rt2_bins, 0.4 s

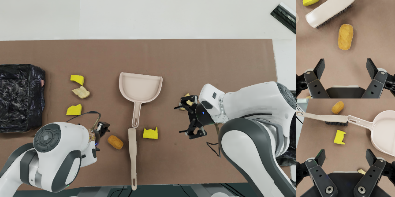R 473 -117 240, -14 55 -83, 99 15 -7, 88. L 393 198 121, -12 -15 -98, -88 47 3, 87. Camera 465 15 866, 15 -3 -99, -2 -100 3

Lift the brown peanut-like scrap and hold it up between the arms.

0 125 139 123 132 124 143 0 126 126 115 127 127 117 1
